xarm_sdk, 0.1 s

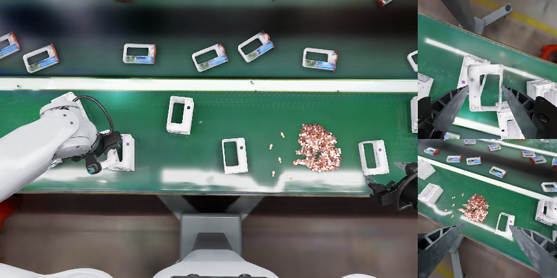R 245 -400 180, 51 21 -84, 37 -93 0, 82. L 302 298 101, -1 0 -100, -33 94 0, 63. Camera 166 13 1000, 18 0 -98, 1 -100 0
right.set_servo_cartesian([245.0, -400.1, 180.2, -179.7, -33.2, 21.4])
right.set_gripper_position(844)
left.set_servo_cartesian([302.2, 298.3, 100.5, 179.9, -0.3, -160.8])
left.set_gripper_position(649)

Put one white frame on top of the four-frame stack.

left.set_servo_cartesian([304.1, 368.4, 102.7, 180.0, 0.1, -156.8])
left.set_gripper_position(537)
